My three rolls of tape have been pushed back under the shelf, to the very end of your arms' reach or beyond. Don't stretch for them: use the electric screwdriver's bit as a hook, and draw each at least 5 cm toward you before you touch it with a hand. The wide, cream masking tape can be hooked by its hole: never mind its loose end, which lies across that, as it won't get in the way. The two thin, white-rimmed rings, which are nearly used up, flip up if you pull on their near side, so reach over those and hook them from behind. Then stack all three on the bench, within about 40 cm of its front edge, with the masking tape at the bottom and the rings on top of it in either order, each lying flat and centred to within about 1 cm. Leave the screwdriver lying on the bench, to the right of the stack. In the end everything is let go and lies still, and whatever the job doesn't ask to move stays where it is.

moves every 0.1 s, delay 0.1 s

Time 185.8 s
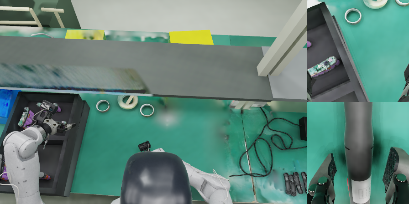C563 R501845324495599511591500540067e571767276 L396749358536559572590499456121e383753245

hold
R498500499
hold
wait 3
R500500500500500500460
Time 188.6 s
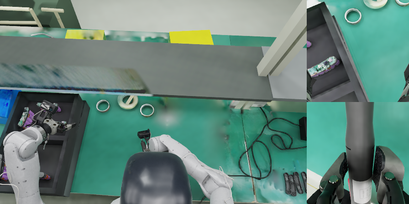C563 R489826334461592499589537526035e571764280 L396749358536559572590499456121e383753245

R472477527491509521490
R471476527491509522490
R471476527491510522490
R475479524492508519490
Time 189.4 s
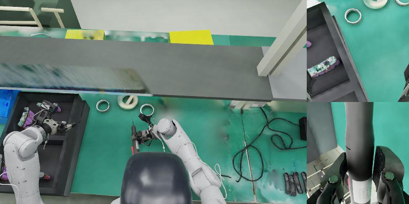C563 R472814351422563496563578498035e559762283 L396749358536559572590499456121e383753245

R496493504
R498494502
R498494502
R498494502
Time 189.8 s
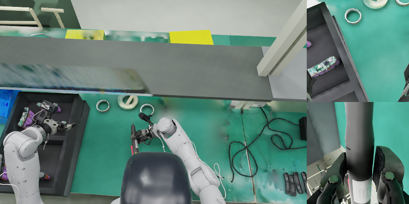C563 R471813352422562496562578498035e558762284 L396749358536559572590499456121e383753245

R499494502
R499495502
R499498501
hold
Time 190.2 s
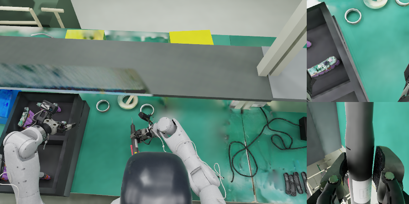C563 R471812352421561496562579499035e558762284 L396749358536559572590499456121e383753245

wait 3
L504499501500501500500e499499500
L515497503501504498500e498498501
L531495506503507496500e496495502
L546494507503511495500e494492503
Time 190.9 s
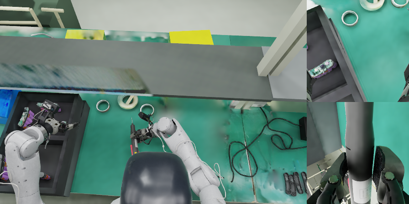C563 R471812352421561496562579499035e558762284 L402748359542556572588497452121e382751246

L559495505502514493500e492489505
L569494501502515491500e491487505
L576497495501516489500e490485505
L579500488499517486500e489483505
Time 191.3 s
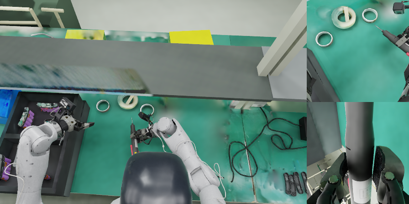C563 R471812352421561496562579499035e558762284 L430745359563546562574487434121e378746248

L577504481495516484500e489481505
L572507475492514483500e489480505
L566510470490511482500e489479504
L557513468487508481500e489478502
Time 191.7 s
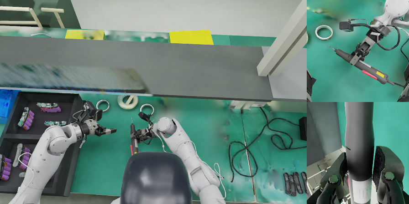C563 R471812352421561496562579499035e558762284 L459746348584531544553462424121e374739249

L546517469484504481500e490477502
L533521472481500483500e490476501
L522526475480496484500e491476500
L511529479479491486500e492476499
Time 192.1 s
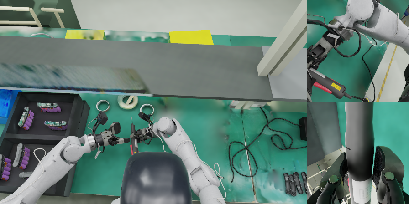C563 R471812352421561496562579499035e558762284 L473753337591517538539432438121e370729250

L501534482478488489500e493477497
L492536485479486491500e494478497
L485538487480485494500e495479497
L480538487481484496500e496481496
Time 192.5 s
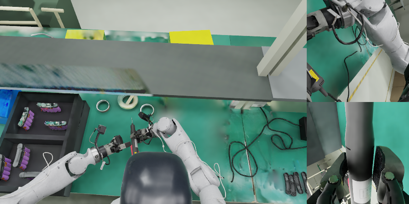C563 R471812352421561496561579499035e558762284 L470767332584519551538412471121e368720249

L477535488483485498500e497483496
L476533487485486499500e498485496
L478527489489488500500e498488497
L484521491492491501500e499491498
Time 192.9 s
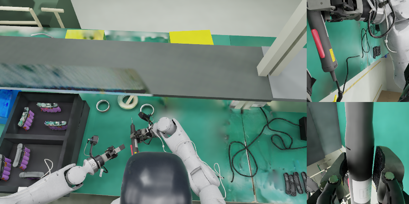C563 R471812352421561496561579499035e558762284 L460780329572530563540408498121e367715247

L490512495495495501500e499495499
L497503497e500497499
hold
hold
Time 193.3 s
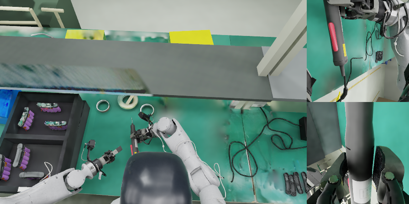C563 R471812352421561496561579499035e558762284 L458783327569533564540409504121e366713247

hold
hold
L504507501499499498460
L508513501499499496460
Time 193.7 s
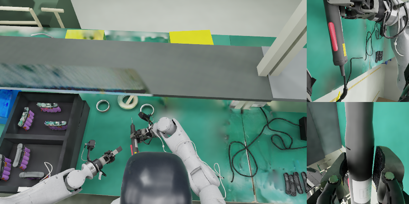C563 R471812352421561496561579499035e558762284 L459784328569532565539408505099e367718248

L516527501497498492470
L522538501496496490489
L526540503495496490500
L527538505496497491500
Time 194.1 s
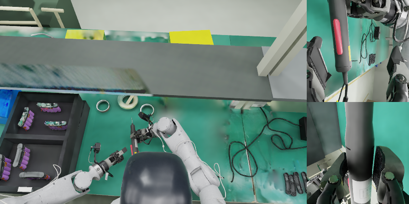C563 R471812352421561496561579499035e558762284 L466796328569528566528405511079e371731249

L524528511498499494500
L522521514498500497500
L518511517
L516508515
